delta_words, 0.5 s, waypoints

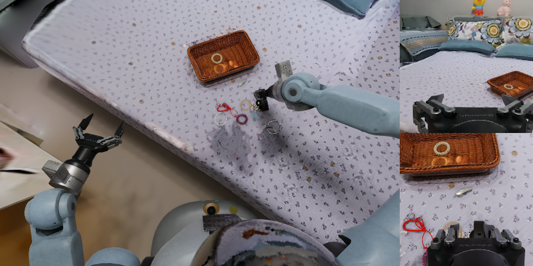R 245 829 459, -13 89 44, 96 0 29, 46. L -286 662 283, 25 26 93, 97 -3 -25, 104. Camera 926, 0 94 33, 100 0 0

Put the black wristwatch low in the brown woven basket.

R right 26 down 3 near 31 tipnear 1 ccw 1 close 1
